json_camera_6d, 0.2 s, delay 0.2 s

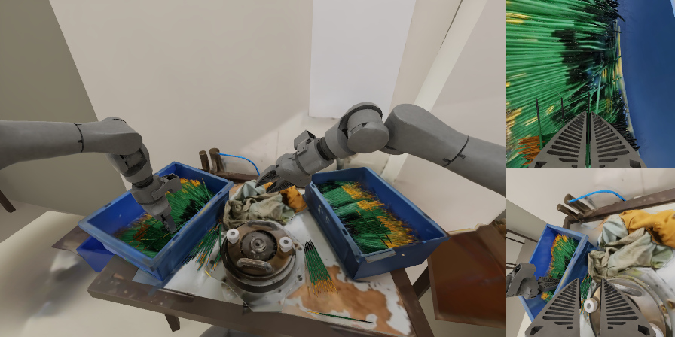R 35 57 644, -55 42 73, 82 44 37, 36. L -298 223 746, 8 78 62, 79 33 -51, 3. Base. Camera 636, 2 -85 -53
{"right": {"position": [0.035, 0.057, 0.644], "rotation": [0.169, -0.794, 0.583, 0.819, 0.443, 0.366], "gripper": 0.036}, "left": {"position": [-0.298, 0.223, 0.746], "rotation": [0.601, -0.538, 0.590, 0.795, 0.327, -0.511], "gripper": 0.003}, "base": [0.000, 0.000, 0.000]}

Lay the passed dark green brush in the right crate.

{"right": {"position": [0.035, 0.057, 0.644], "rotation": [0.169, -0.794, 0.584, 0.819, 0.443, 0.365], "gripper": 0.036}, "left": {"position": [-0.299, 0.213, 0.741], "rotation": [0.606, -0.536, 0.588, 0.792, 0.334, -0.511], "gripper": 0.000}, "base": [0.000, 0.000, 0.000]}
